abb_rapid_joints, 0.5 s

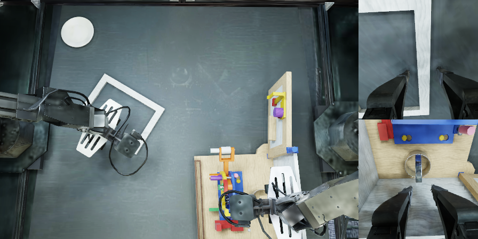R joints 32 -7 28 -1 68 30, -164 -214 132, 1 1 -100, 100 6 1, 25. L joints 1 2 47 0 41 31, 13 209 13, -1 0 -100, -87 50 1, 40. Camera -122 3 857, 20 0 -98, 1 -100 0
T_ROB_R: MoveAbsJ [32.2,-6.7,27.7,-0.8,67.7,30.0], vmax, fine, tool0;
T_ROB_R: g_MoveTo 25.5;
T_ROB_L: MoveAbsJ [1.4,1.6,46.9,-0.4,41.3,31.4], vmax, fine, tool0;
T_ROB_L: g_MoveTo 39.6;

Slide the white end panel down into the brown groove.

T_ROB_R: MoveAbsJ [32.1,-8.3,25.9,-0.5,69.8,29.6], vmax, fine, tool0;
T_ROB_R: g_MoveTo 26.2;
T_ROB_L: MoveAbsJ [0.9,2.7,47.6,-0.5,41.6,31.2], vmax, fine, tool0;
T_ROB_L: g_MoveTo 38.0;
